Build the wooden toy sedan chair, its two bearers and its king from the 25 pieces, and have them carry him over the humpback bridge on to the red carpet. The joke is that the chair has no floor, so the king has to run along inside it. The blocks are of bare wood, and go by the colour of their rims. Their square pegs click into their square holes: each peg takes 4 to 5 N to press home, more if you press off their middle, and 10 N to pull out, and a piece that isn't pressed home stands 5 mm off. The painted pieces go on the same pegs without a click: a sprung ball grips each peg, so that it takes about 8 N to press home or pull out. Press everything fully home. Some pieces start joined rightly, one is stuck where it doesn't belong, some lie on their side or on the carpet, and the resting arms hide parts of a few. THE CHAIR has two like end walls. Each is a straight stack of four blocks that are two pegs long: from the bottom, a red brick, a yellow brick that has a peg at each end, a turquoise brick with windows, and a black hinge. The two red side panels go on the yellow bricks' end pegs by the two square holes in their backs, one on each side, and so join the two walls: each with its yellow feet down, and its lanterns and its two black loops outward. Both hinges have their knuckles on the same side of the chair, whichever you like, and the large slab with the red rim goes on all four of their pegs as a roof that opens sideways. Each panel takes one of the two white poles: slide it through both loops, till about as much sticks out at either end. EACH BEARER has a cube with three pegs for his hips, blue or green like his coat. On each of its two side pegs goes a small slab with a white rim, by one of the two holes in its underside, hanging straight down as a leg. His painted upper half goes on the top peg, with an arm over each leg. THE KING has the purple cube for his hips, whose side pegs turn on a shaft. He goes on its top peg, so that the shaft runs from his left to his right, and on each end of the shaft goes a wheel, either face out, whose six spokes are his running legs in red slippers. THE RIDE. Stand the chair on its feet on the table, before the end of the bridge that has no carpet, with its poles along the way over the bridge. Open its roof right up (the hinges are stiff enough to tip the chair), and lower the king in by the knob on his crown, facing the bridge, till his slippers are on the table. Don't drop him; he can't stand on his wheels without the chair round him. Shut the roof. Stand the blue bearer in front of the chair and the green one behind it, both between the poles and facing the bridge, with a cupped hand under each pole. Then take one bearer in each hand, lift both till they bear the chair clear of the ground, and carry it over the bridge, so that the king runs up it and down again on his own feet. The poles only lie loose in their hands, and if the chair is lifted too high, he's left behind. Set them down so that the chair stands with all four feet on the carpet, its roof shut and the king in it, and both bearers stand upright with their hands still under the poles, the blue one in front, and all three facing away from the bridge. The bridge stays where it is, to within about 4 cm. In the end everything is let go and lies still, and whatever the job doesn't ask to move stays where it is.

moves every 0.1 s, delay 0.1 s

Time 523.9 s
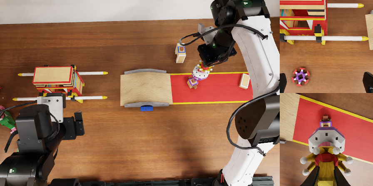C568 R558654340497600501594502534016 L440651294497576565600500505089

R498506496498497499490
R498506496498497499490
R498505496498497499490
R498505496498497499490
R498505496498497499490
R498505496498497499490
R498505496498497499490
R498505497498497499490
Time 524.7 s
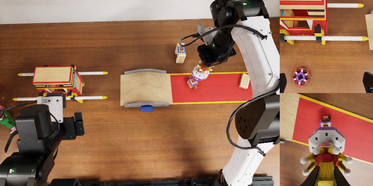C568 R558654339497600501594502534016 L440651294497576565600500505089

R498503498
R499502499
R500502499
R500502499
